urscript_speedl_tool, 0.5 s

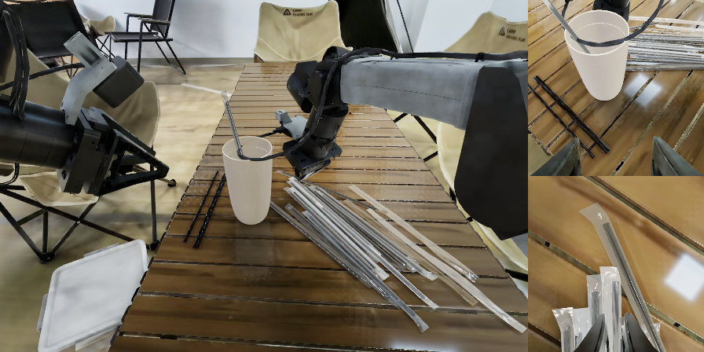R 74 355 488, -17 94 30, 86 -1 51, 13. L -146 183 287, 65 59 48, 61 -1 -80, 44. Camera 387, -1 59 81, 100 2 0

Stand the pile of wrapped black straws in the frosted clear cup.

speedl(in_tool([-0.015, -0.001, 0.025, 0.01, -0.04, 0.00]), a=5) # right
rq_move(223) # right
speedl(in_tool([0.000, 0.000, 0.000, 0.00, 0.00, 0.00]), a=5) # left
rq_move(138) # left
